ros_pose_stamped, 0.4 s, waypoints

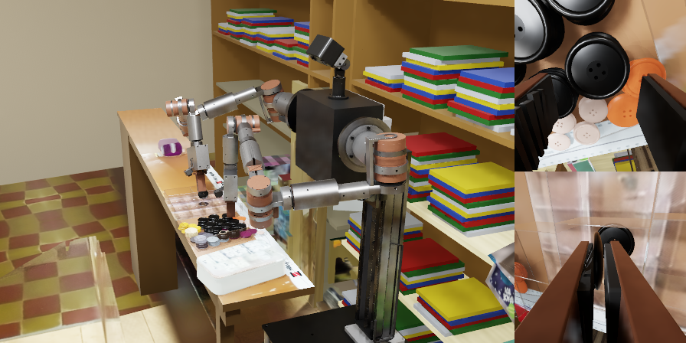R 412 -115 66, 1 34 -94, 0 -94 -34, 5. L 360 63 48, 1 0 -100, -30 -95 0, 44. Camera 854 1680 797, -32 -88 -34, -94 34 0
right_pose: {position: {x: 0.4120, y: -0.1145, z: 0.0661}, orientation: {x: -0.985, y: 0.000, z: -0.003, w: 0.175}}
right_gripper: {position: 0.0048}
left_pose: {position: {x: 0.3603, y: 0.0629, z: 0.0483}, orientation: {x: 0.988, y: -0.153, z: 0.003, w: 0.001}}
left_gripper: {position: 0.0441}

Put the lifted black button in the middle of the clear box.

right_pose: {position: {x: 0.4113, y: -0.1104, z: 0.0538}, orientation: {x: -0.985, y: -0.004, z: -0.002, w: 0.174}}
right_gripper: {position: 0.0179}
left_pose: {position: {x: 0.3615, y: 0.0630, z: 0.0415}, orientation: {x: 0.988, y: -0.157, z: 0.004, w: 0.001}}
left_gripper: {position: 0.0307}
